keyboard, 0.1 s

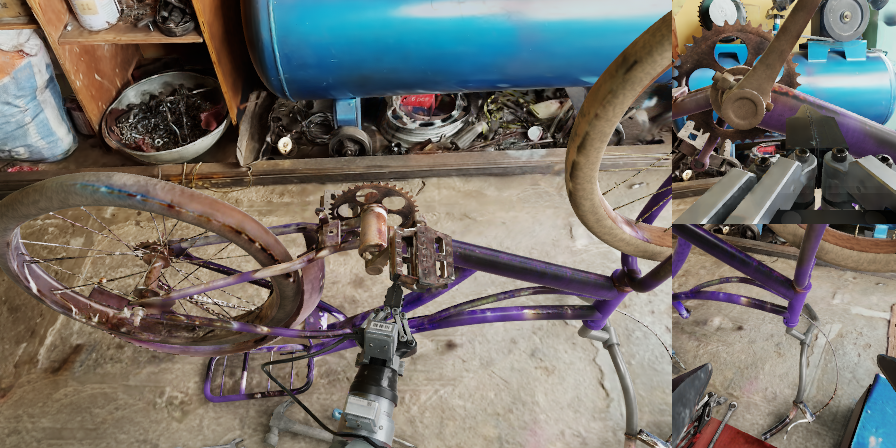R 469 784 373, -27 56 78, 94 -2 34, 101. L 11 801 582, 26 -18 95, 97 1 -26, 0. Camera 1330, -8 75 66, 99 11 0

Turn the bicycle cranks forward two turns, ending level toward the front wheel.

L> d2 r4 w6 i1
